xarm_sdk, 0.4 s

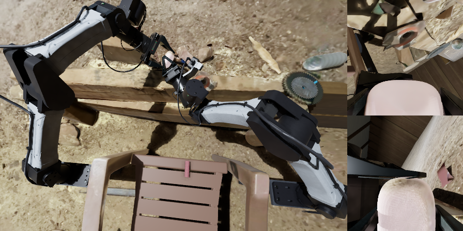R 437 66 136, 85 50 16, 37 -35 -86, 49. L 447 72 135, -7 -78 -62, 75 -45 48, 65. Camera 60 1 564, 34 6 -94, 8 -100 -4
right.set_servo_cartesian([437.0, 66.4, 136.5, -79.4, -28.9, -64.8])
right.set_gripper_position(427)
left.set_servo_cartesian([447.2, 72.3, 134.8, 142.7, 38.2, 33.8])
left.set_gripper_position(564)

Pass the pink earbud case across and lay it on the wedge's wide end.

right.set_servo_cartesian([437.0, 66.4, 136.9, -79.3, -28.8, -64.8])
right.set_gripper_position(642)
left.set_servo_cartesian([446.8, 71.6, 135.6, 142.5, 38.9, 33.5])
left.set_gripper_position(435)
